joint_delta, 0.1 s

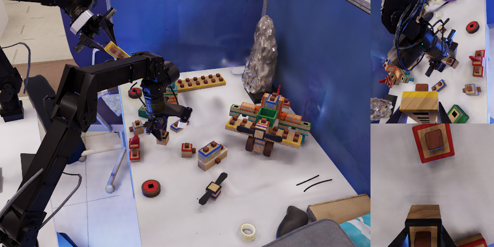R joints 32 137 124 -72 8 73, 416 -57 54, 11 -8 -99, -64 -77 -1, 31. L joints -8 76 70 -32 44 79, 334 123 276, 38 -81 -45, -77 -1 -63, 31. Camera 161 -819 740, 31 71 -63, 92 -40 0

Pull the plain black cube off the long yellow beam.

R497510494506507506469 L500500500500500500469
